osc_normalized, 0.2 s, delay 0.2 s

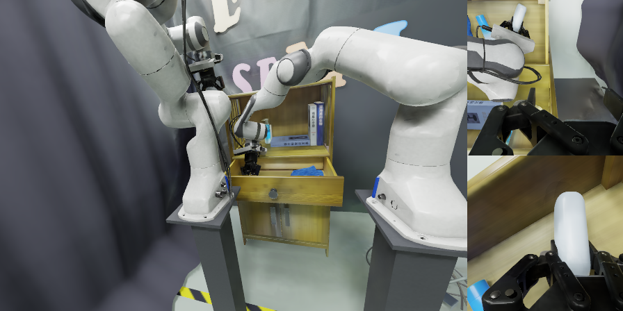R 293 225 -88, -60 3 -80, 42 86 -28, 38. L 342 381 371, 15 0 -99, 0 100 0, 88. Camera -524 -5 348, 89 33 -30, 30 -94 -14

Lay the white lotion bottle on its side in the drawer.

[0.000, 0.000, 0.000, 0.000, 0.000, 0.000, 1.00, 0.000, 0.000, 0.000, 0.000, 0.000, 0.000, -1.00]
